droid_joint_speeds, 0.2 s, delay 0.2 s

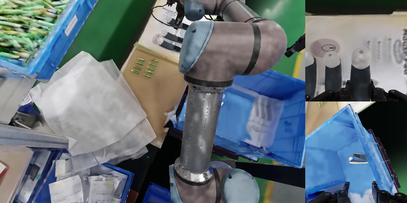R joints 86 -75 99 -97 -70 130, 502 -49 245, -27 35 -90, 64 -63 -44, 42. L joints 87 -39 72 -125 -82 110, 779 373 63, 5 13 -99, 93 -38 0, 33. Camera 103 494 903, 27 1 -96, 1 -100 -1

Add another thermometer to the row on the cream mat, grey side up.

[0.00, 0.00, 0.00, 0.00, 0.00, 0.00, 0.52, 0.00, 0.02, 0.02, -0.03, 0.00, 0.00, 1.00]
